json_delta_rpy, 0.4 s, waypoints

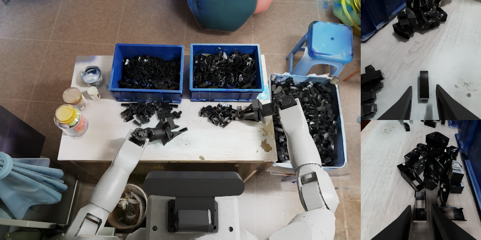R 592 -258 33, -4 86 -50, 100 5 0, 27. L 520 48 34, 34 -80 -49, -92 -39 1, 30. Camera 59 13 1268, 38 2 -92, 1 -100 -2

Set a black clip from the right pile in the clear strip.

{"right": {"position": {"x": -4.1, "y": 2.6, "z": -13.1}, "rotation": {"roll": 0.0, "pitch": 0.3, "yaw": 0.1}, "grip": 0.29}, "left": {"position": {"x": 0.0, "y": -0.6, "z": -12.5}, "rotation": {"roll": -0.2, "pitch": -0.4, "yaw": 0.4}, "grip": 0.33}}
